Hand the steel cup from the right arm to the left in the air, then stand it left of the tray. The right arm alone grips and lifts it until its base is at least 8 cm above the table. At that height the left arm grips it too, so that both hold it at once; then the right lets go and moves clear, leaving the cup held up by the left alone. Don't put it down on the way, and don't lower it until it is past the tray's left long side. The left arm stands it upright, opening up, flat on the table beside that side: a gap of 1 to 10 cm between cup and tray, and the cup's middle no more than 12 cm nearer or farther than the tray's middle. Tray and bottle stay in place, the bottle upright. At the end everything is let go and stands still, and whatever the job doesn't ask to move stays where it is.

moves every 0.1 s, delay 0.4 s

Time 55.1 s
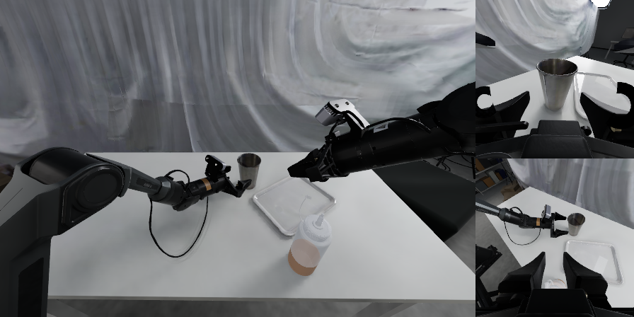C536 R530556318443567547572514567031 L499600364570526567569498428099

L499504496
L499504497
L499504497
L500502498
hold
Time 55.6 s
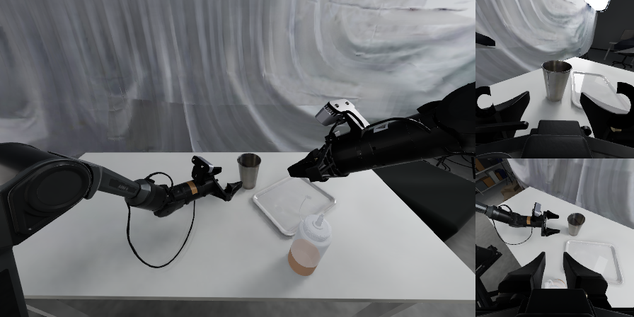C536 R530556318443567547572514567031 L493596359570525567569499428099

hold
hold
hold
hold
hold
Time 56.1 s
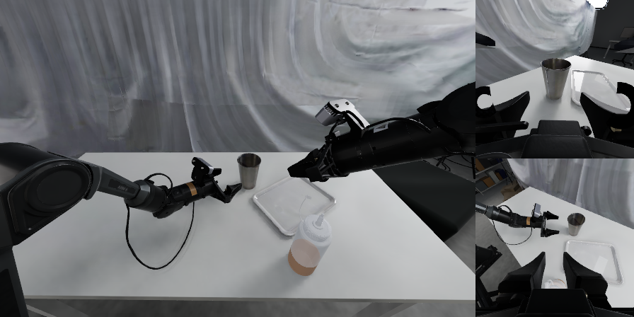C536 R530556318443567547572514567031 L493597358570526566569500427099

hold
hold
hold
hold
hold
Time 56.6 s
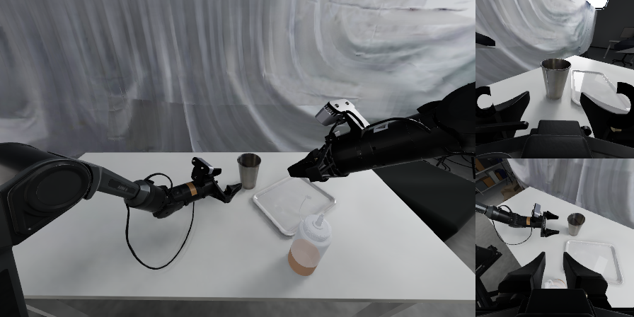C536 R530556318443567547572514567031 L493597358570526566569500427099

hold
hold
hold
hold
hold
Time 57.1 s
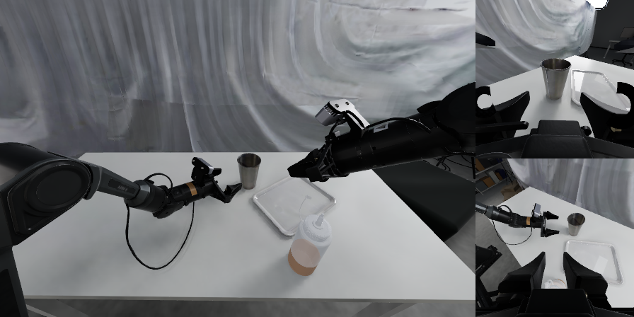C536 R530556318443567547572514567031 L493597358570526566569500427099

done
